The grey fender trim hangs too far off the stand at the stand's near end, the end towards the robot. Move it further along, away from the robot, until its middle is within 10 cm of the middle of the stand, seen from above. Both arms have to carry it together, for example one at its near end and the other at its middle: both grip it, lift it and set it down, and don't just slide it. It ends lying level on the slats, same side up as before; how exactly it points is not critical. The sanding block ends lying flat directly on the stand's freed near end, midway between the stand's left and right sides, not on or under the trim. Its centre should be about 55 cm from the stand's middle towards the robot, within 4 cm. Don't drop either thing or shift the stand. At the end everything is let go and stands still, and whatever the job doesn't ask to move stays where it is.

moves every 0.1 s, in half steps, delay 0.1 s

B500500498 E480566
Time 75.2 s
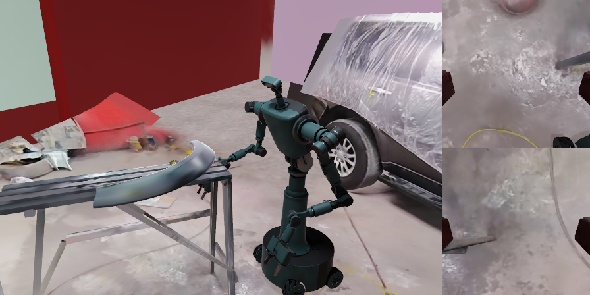C520 R465784783452586483468501595086e565711828 L563792600456588480463502593086e663708636 E500543

R494496498 E480566
R494496498 E492525
hold
hold
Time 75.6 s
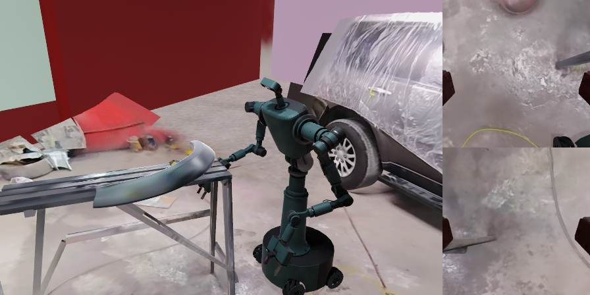C520 R465784783452586483468501595086e565711828 L563792600456588480463502593086e663708636 E496555

B503504496
B506507492
B510511489
B512513487
B513514486
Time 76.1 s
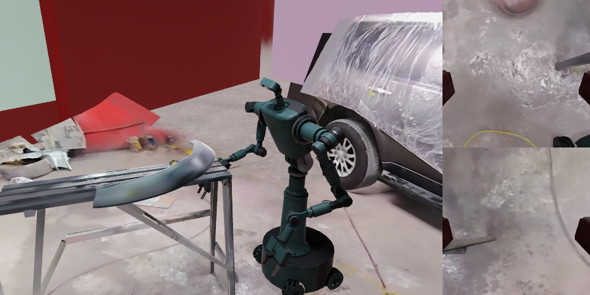C520 R465784784451586483470501595086e566711827 L561792599456588481464502593086e661708634 E496555

B513514486
B513514486
B513514486
B513514486
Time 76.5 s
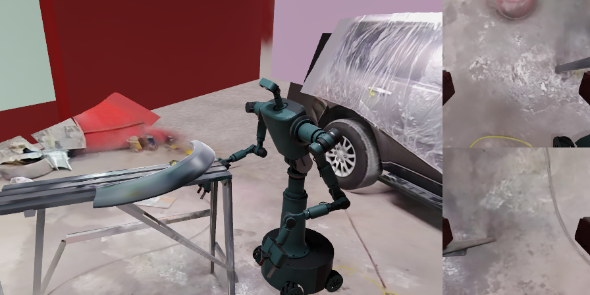C520 R464784784451586485472501596086e567711824 L555792597455588482467502594086e656708628 E496555

B513514486
B513514486
B513514485
B513514485
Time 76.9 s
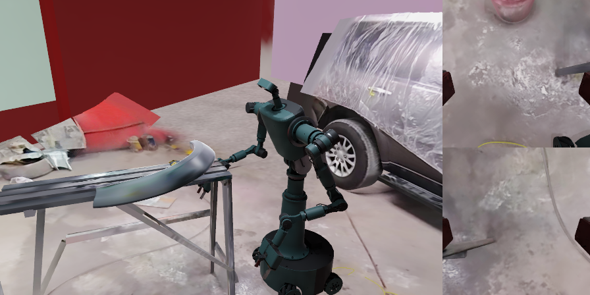C520 R464784784451586486475501597086e567711822 L549792595455588484469502595086e651708623 E496555

B513514486
B513514486
B513514486
B513514486
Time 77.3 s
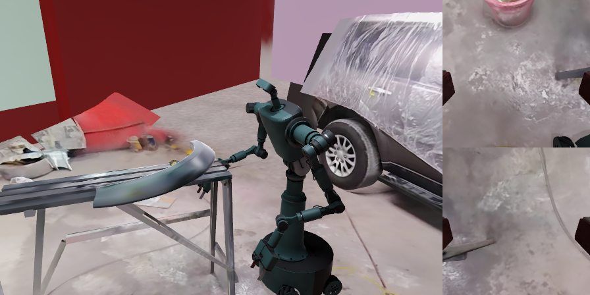C520 R463784784450586487478501598086e568711819 L543792593454588485472502596086e646708618 E496555

B513514485
B513514485
B513514486
B513514486
